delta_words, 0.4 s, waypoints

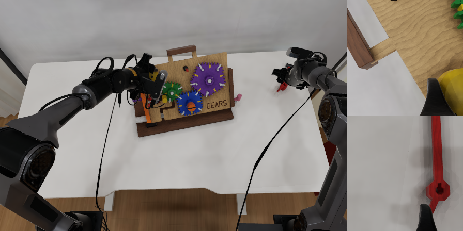R 388 791 491, 16 91 37, 91 0 -41, 42. L -111 647 439, 33 75 57, -40 66 -64, 40. Camera 873, -5 91 41, 100 6 0

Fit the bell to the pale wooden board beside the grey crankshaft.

R up 1 tipaway 0 close 1 L right 1 down 7 near 7 tipnear 1 close 40
